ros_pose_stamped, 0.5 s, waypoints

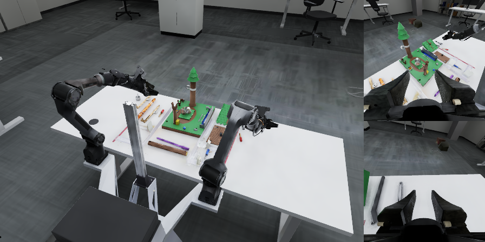R 541 -451 70, 80 -26 -54, -19 -96 18, 37. L 323 132 277, 63 -57 -53, -68 -73 -1, 59. Camera -614 -423 926, 72 31 -62, 38 -92 -1
right_pose: {position: {x: 0.5406, y: -0.4505, z: 0.0698}, orientation: {x: 0.878, y: -0.043, z: 0.460, w: 0.126}}
right_gripper: {position: 0.0367}
left_pose: {position: {x: 0.3231, y: 0.1318, z: 0.2768}, orientation: {x: 0.813, y: -0.321, z: 0.453, w: 0.173}}
left_gripper: {position: 0.0589}

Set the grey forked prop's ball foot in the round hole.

right_pose: {position: {x: 0.5652, y: -0.3926, z: 0.0596}, orientation: {x: 0.939, y: -0.001, z: 0.343, w: 0.006}}
right_gripper: {position: 0.0370}
left_pose: {position: {x: 0.3230, y: 0.1318, z: 0.2771}, orientation: {x: 0.813, y: -0.321, z: 0.453, w: 0.173}}
left_gripper: {position: 0.0592}
